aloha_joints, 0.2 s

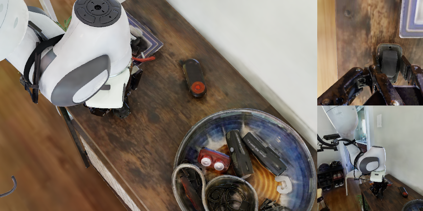R joints -7 30 6 -131 -8 162 93, 519 -1 25, 0 1 -100, 100 5 0, 36. Camera 316 -385 950, 27 32 -91, 77 -64 0
[-0.121, 0.526, 0.098, -2.293, -0.148, 2.821, 1.615, 0.41]

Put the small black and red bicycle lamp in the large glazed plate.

[-0.213, 0.396, 0.151, -2.279, -0.126, 2.666, 1.424, 0.00]
